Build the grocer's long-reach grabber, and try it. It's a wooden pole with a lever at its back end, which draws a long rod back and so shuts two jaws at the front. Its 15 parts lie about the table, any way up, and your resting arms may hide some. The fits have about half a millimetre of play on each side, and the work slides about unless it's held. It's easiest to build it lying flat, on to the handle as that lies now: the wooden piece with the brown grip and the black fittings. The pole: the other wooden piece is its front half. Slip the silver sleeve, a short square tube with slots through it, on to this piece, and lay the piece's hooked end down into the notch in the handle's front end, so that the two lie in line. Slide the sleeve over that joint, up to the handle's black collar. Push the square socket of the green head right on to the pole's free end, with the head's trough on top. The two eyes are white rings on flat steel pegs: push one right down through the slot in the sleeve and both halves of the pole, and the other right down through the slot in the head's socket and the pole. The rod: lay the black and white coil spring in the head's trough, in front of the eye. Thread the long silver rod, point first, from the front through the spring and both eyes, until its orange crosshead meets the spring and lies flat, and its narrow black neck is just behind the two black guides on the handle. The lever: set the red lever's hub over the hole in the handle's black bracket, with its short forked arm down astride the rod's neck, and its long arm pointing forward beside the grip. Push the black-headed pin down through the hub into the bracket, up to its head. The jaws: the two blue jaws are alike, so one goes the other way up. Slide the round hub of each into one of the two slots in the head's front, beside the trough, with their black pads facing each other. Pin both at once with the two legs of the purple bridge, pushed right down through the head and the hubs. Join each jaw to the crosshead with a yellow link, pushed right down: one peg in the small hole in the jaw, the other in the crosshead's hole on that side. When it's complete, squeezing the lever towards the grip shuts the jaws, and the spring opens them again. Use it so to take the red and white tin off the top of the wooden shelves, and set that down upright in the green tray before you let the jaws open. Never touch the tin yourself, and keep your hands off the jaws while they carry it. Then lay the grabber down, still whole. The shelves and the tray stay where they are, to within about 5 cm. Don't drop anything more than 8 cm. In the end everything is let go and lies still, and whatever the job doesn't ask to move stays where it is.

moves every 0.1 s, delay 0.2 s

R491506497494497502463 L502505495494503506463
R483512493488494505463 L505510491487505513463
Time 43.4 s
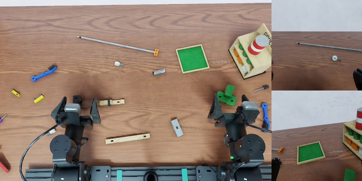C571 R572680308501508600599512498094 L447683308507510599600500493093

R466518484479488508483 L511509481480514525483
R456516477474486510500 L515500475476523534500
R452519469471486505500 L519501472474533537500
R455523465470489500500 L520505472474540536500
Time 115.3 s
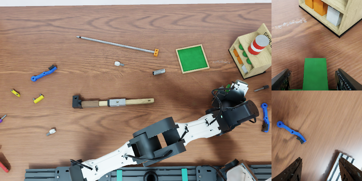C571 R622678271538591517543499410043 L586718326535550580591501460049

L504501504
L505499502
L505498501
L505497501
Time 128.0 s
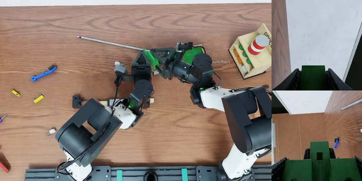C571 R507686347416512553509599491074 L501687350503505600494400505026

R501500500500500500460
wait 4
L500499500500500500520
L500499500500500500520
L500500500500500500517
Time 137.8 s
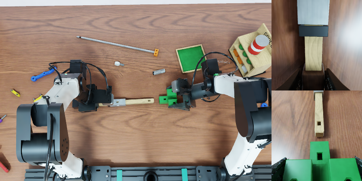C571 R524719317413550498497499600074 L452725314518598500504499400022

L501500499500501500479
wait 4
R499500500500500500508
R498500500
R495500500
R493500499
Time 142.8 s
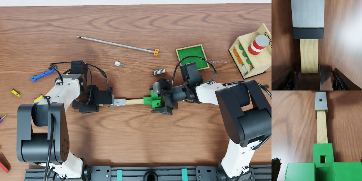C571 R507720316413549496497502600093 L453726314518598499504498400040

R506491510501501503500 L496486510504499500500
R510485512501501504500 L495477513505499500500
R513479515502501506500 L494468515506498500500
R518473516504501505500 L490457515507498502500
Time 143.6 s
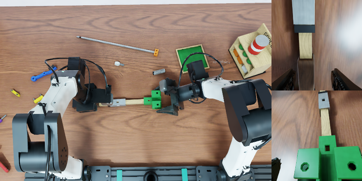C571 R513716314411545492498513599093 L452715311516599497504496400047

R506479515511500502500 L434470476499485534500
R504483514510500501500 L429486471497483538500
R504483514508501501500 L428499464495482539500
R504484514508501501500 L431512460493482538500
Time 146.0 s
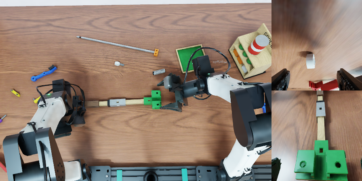C571 R514711316410544494496506600093 L414718288454587481535497406054

R503492508504501500500 L494496501500499503500
R503492508504501500500 L494496501
R503492508504501500500 L494496500
R503492508504501500500 L494496501500499503500
R502493508504501500500 L494496501500499503500
R501494506504500500500 L494496500500499503500
R501498502 L494496501
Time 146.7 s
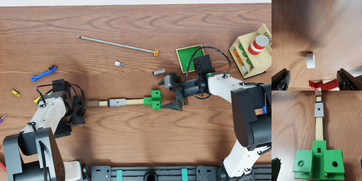C571 R515709318410544496497504600093 L414718288454587481535498406054

L494496501
L494496501
L494496501500499503500
L493500501500496503481
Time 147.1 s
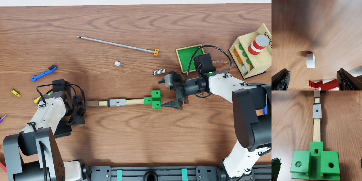C571 R515709318410544496497502600093 L414718288454587481535498406054

L492504501501494502481
L492508502502492501491
L493509502503492501500
L494509501502493501500
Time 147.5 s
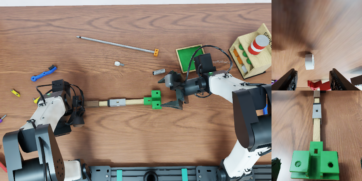C571 R515709318410543496497501600093 L412720287454586478538497408036

L496508501502494500500
L496508499501495500500
L497508498501496500500
L497508497501497500500
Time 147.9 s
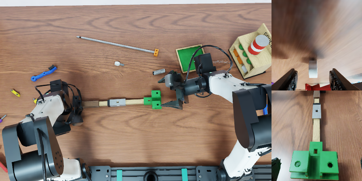C571 R515709319410544496497501600093 L411722288455586478543499410036

L498507496
L499506496
L499504497
L500503497
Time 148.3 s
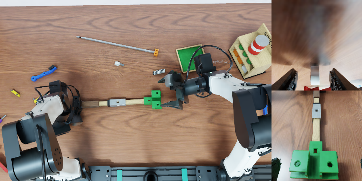C571 R515709319410544496497501600093 L410724288455586478544500410036

L500502497
L500502498
L500502498
L500502498
L500501498
L500501498
L500501498
L500501498
L500501498
L500501498
L500501498
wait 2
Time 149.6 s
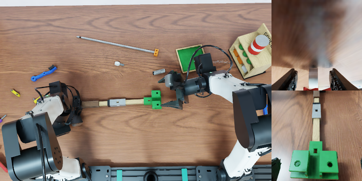C571 R515709319410544496497501600093 L410725287455586477544500410036

hold
hold
L500501501500500500464
L500501501500500500464
L500500500500500500489
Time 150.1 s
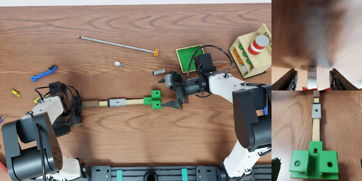C571 R515709319410544497497501600093 L410725287455586477545500411011

L500500500500500499491
L500500500500500499491
L500500501500500500491
L499495505501500500491
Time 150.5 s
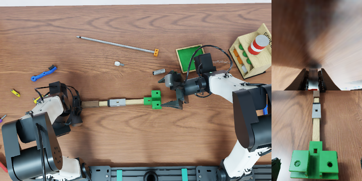C571 R515709319410544497497501600093 L410725287455586477545500411009

L499490508503500500491
L498480511504500501491
L497471513505500501491
L501458519511499502491
L507450521515497503491
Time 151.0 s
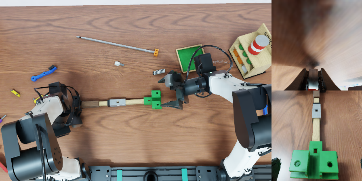C571 R515709319410544497497501600093 L410722285456586475545497411009

L524447527526491503491
L539447535536487504491
L555458540546480499491
L563468541552474495491
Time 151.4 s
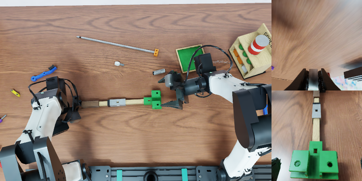C571 R515709319410544497497501600093 L415708289453587488549514414009

L570480539553470485491
L572488536553467478491
L573494531548467468491
L573498526543468462491
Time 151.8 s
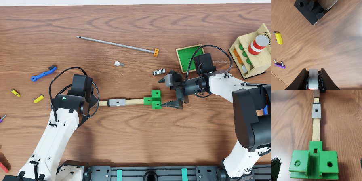C571 R515709319410544497497501600093 L437700303459587527566549443009

L573497525537469455491
L573497523531472451491
L561501518523477454491
L551507512515482459491
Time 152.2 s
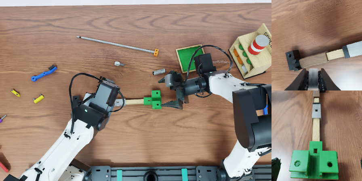C571 R515709319410544497497501600093 L462700314484579559594531485009

L529519503506489473491
L516524497501494484491
L507521494498498493491
L506513495499500497491
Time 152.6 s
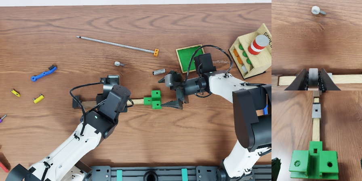C571 R515709319410544497497501600093 L473705318499572569600498503009

L507505497
L507501498
L506500498
L506499499
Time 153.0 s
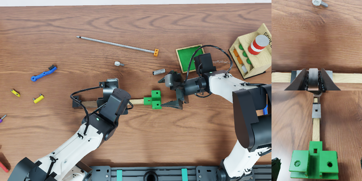C571 R515709319410544497497501600093 L473709317499573568600496505009

L506499499
L506498499
L506498499
L506498499
L506498499
L506498499
L505498499
L503498500
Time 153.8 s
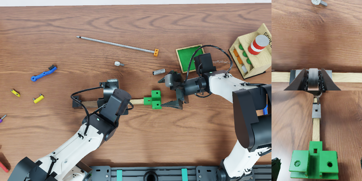C571 R515709319410544497497501600093 L473709316500573568600496504010

L501498501
L501498501
L501498501
L501498501
L501498501
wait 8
L501500500
hold
L500503499499500500491
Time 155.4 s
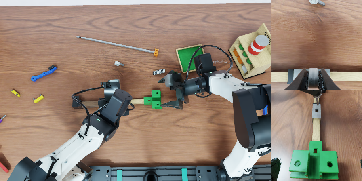C571 R515709319410544497497501600093 L474709316501573568600496504010

L500506499498500501491
L500508498497500501491
L500510498496500501491
L500509498497500501491
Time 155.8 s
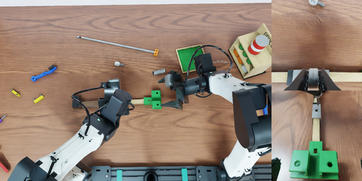C571 R515709319410544497497501600093 L474709316501573568600496504010

L500507499
L500505499
L500505499
L499505499
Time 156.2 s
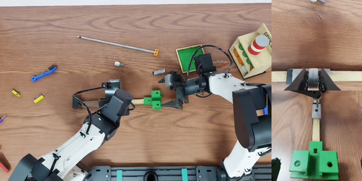C571 R515709319410544497497501600093 L474710316501574567600496503010

L499505499
L499505498
L499505498
L499505498
L499505498
L499505498
L499504499
L499503499
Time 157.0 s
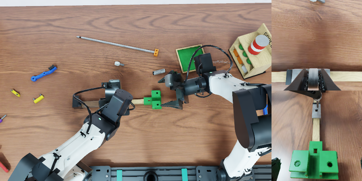C571 R515709319410544497497501600093 L474711316500574567600496503010

L499502499
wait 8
L499502499499500501508
L499503499
L499505498498500502500
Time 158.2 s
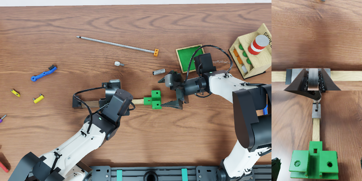C571 R515709319410544497497501600093 L474711316500575566600497503010

L498507498497500502500
L498508498497500503500
L498507498497500503500
L498507498497500503500
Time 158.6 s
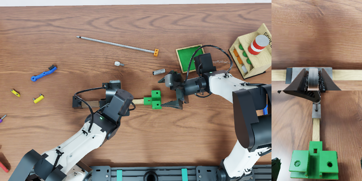C571 R515709319410544497497501600093 L474713316499577564600499503010

L498506498498500502500
L499507499498500502500
L499507500498499501500
L500508501
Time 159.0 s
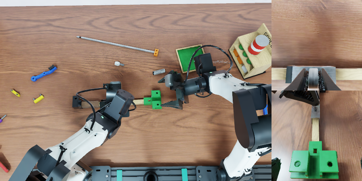C571 R515709319410544497497501600093 L473716315497578562600501503010

L501507502499498499500
L501506503
L501504503500497499500
L500503501
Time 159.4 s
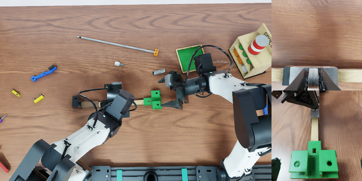C571 R515709319410544497497501600093 L473718315496580560600501504010

L500502501
L500502500
L500502500
L500502500
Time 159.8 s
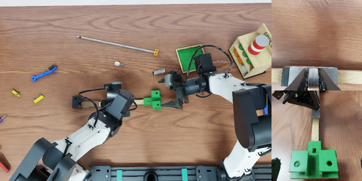C571 R515709319410544497497501600093 L473718315496579561600500506010

L500502500
L500502500
L500502501
L500502501499500500520
L500502500499500500520
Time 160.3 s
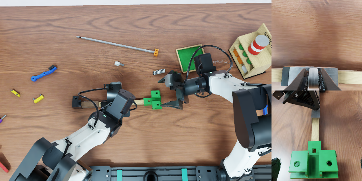C571 R515709319410544497497501600093 L473718315496579561600500506010

L501499501500500500510
L501498502
L500498502
L501497502
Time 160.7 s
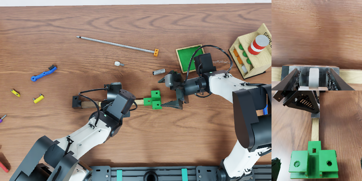C571 R515709319410544497497501600093 L473720315496580559600501506029

L503489504503500499500
L504481506505500498500
L506471504506500497500
L508461503507500496500
L508457504504503499500
L507455506502506501500
L504466519492521507527
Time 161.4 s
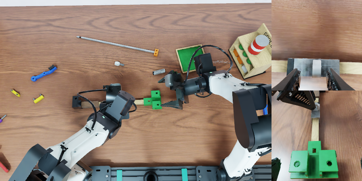C571 R515709319410544497497501600093 L473715312495581558600502505029

L501478530483534511527
L499490540476548511512
L500500541473558508500
L502501543476564498500
